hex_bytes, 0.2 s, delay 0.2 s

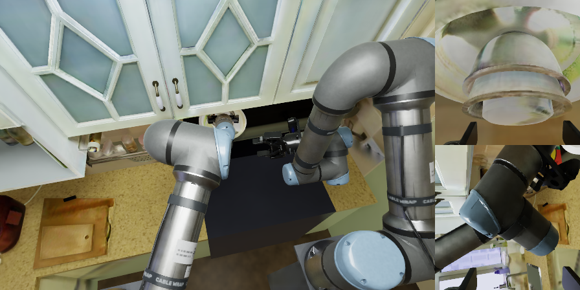R 141 777 476, -95 32 5, 32 95 -2, 88. L 26 943 768, -1 61 79, -100 1 -2, 88. Camera 1561, 0 85 53, 100 0 0

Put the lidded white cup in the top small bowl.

8008008008008008000008057FF789800800800001
